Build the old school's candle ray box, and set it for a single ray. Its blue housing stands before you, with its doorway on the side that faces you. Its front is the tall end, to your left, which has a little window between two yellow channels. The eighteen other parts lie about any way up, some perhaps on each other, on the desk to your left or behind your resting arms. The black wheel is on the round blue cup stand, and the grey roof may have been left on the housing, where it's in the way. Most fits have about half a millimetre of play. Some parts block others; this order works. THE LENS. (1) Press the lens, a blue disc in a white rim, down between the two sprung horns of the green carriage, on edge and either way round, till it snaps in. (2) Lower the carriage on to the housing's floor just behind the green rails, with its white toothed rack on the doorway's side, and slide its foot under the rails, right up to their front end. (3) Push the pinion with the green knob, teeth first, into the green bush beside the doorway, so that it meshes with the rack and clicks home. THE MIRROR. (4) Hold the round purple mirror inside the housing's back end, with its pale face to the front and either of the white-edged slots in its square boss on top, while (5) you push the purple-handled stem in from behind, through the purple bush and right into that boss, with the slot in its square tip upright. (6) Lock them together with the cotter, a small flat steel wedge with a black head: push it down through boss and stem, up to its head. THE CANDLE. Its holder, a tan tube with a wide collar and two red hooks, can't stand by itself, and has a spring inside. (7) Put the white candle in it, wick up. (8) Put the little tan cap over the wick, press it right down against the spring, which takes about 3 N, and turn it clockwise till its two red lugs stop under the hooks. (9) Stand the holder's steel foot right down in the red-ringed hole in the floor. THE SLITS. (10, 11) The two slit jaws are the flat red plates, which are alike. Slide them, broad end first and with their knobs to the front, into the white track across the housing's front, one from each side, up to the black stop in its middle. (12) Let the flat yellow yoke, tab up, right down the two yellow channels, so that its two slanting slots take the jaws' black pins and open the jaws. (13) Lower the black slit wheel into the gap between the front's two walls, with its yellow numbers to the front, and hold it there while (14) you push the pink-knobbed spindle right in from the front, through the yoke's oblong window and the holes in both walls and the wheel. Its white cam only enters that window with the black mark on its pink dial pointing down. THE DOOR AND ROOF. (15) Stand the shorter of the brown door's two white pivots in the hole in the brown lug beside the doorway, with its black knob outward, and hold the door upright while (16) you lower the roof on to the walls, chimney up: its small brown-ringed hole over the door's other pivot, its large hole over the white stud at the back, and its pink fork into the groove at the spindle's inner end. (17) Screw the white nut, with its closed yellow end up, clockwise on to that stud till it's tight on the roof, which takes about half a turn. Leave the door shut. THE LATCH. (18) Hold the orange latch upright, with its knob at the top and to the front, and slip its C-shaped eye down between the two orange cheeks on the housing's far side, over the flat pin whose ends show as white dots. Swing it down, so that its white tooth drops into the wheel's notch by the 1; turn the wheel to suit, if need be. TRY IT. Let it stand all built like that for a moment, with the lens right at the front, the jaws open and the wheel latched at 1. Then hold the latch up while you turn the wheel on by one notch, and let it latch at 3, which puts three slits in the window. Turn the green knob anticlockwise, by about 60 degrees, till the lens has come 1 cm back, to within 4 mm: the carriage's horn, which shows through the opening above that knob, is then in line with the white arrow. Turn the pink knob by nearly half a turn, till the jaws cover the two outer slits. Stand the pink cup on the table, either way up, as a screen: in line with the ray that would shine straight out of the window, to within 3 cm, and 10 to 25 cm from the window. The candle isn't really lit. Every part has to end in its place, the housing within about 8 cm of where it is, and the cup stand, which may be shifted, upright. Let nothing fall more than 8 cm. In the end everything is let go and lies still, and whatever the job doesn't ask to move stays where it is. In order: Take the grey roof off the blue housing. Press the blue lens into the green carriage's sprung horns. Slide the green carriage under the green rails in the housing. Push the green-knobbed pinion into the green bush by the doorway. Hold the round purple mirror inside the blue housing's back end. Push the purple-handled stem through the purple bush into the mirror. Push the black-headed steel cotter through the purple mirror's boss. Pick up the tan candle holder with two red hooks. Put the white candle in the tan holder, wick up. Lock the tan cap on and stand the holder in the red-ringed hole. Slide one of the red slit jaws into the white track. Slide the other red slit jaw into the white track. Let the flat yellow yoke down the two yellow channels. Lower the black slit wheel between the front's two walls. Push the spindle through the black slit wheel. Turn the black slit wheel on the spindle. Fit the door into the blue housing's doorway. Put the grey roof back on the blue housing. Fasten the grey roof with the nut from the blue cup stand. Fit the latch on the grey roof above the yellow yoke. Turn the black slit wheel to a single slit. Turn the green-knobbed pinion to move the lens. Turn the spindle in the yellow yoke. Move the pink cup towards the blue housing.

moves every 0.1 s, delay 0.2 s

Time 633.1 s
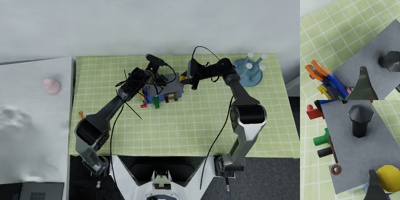C571 R527718353429569511515500599030 L498704350527586543587497450047

R501503500
R501503500
R501503500
R501503499
R500503500
R500503500
R500502500
R501502500
R501502500
R500502500
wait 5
R501501500499506501508
R501501500499512501500
R501502500499517501500
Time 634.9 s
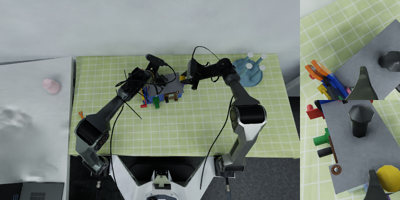C571 R527718353429569511515500599030 L498704350527586543587497450047

R501502501500520500500
R501502501500521499500
R501501501500521499500
R501501501499521499500
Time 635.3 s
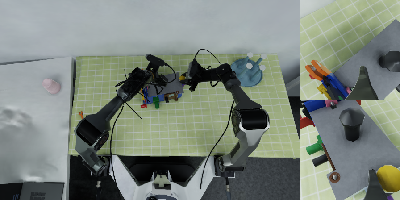C571 R527718353431568524533500594030 L498704350527586543587497450047

R501501500499521500500
R501501500499521500500
R501501501500522500500
R502501501500522500500
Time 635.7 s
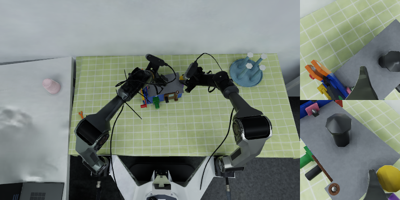C571 R527718353438568539554500584030 L498704350527586543587497450047

R502501500500522500500
R502501501499522501500
R502501501499522501500
R502500501499519501500
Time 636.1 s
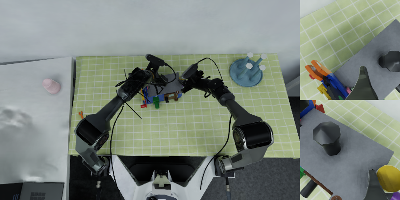C571 R528718354450568553572499569030 L498704350527586543587497450047

R501500501500516501500
R501500501500512501500
R501500501500510500500
R501500500500508500500
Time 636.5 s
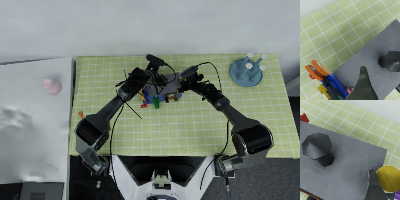C571 R528718354461568562585500553030 L498704350527586543587497450047

R501499500500507500500
R501500500500505501500
R500500500500505501500
R500500499500504501500
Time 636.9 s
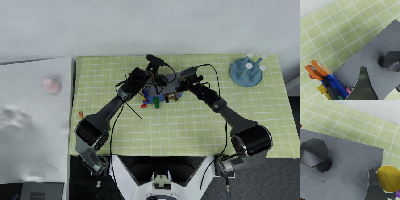C571 R528718354467568565589500545030 L498704350527586543587497450047

R500499499500504501500
R500500499499504500500
R500500499499504500500
R500500499499504500500
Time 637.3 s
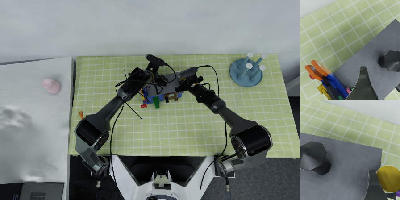C571 R528719354469568567591501541030 L498704350527586543587497450047

R500500499499505499500
R500501499499505499500
R500501499498506499500
R501501499499507499500
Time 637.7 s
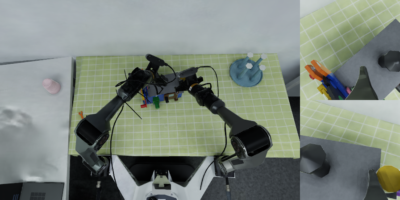C571 R528719354471567568592501538030 L498704350527586543587497450047

R501501499499507499500
R501500500499509499500
R502500500499510499500
R502500500499514499500
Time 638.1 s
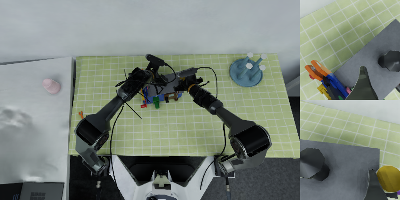C571 R528719354475568569594501533030 L498704350527586543587497450047

R502500500499516499500
R502500500499519500500
R502500500500521500500
R503500500500523501500
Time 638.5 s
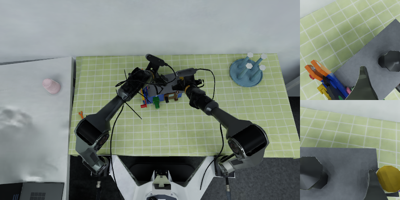C571 R528719354485568571598501520030 L498704350527586543587497450047

R502500500500523500500
R502500500500523501500
R502499499500523501500
R502499500500523502500
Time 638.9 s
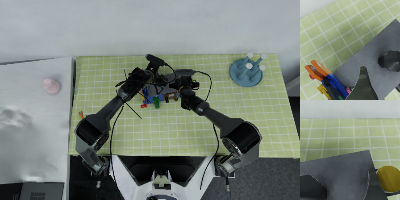C571 R528719354502568573600500497030 L498704350527586543587497450047

R502499500499523502500
R501499499499516502500
R501499499500510502500
R501499499500505502500
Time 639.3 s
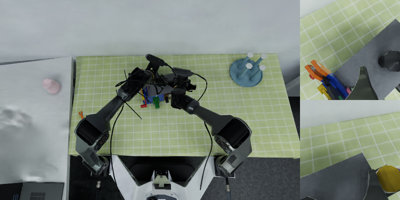C571 R529719354519568571597499474030 L498704350527586543587497450047

R501499500500503502500
R501499500500502502500
R501499500500502502500
R500499500500502502514
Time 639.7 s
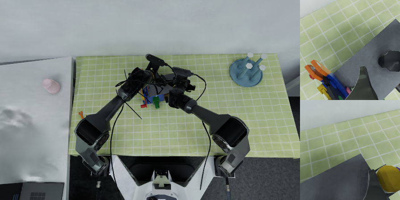C571 R529719354522568570596500471030 L498704350527586543587497450047

R500499500500502501508
R500497500
R500490503
R500489503
